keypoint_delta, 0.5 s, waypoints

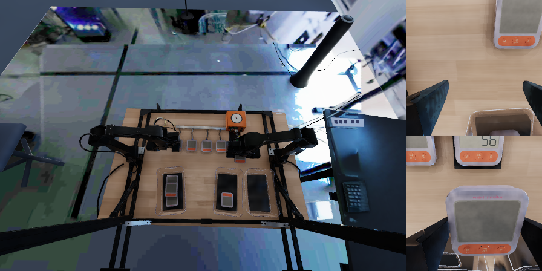R 228 905 264, 2 100 -1, 100 -2 -3, 70. L -224 911 305, -2 100 0, 100 2 -3, 79. Camera 1013, 1 91 41, 100 -1 0

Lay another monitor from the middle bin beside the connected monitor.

R500578499513500501486501502 L500500500504500500495500500
